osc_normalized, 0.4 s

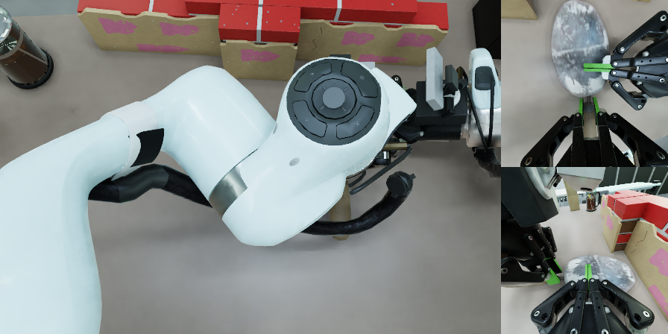R 539 -149 47, 18 91 -37, 98 -20 -2, 0. L 464 -132 43, 11 -21 -97, -10 -98 20, 23. Camera 300 5 650, 27 0 -96, -5 -100 -1

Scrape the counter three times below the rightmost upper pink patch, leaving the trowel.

[-0.293, -0.006, 0.113, 0.000, 0.000, 0.000, 0.99, -0.323, 0.040, 0.063, 0.000, 0.000, 0.000, 1.00]
